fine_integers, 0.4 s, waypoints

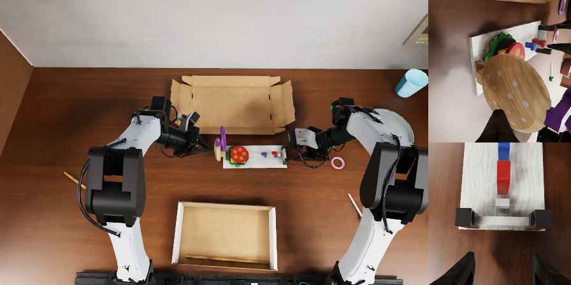R 397 -198 32, -2 57 -82, 100 3 0, 45. L 388 93 79, -2 -81 -59, 2 -59 81, 0. Camera 42 55 868, 42 2 -91, 2 -100 -1
39705,-19752,3189,-18417,-19005,-5817,4482,38787,9286,7887,21988,108,-327,0

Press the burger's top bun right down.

39565,-18081,3026,-18495,-18854,-5713,4498,38984,8126,8339,22076,16,-386,0
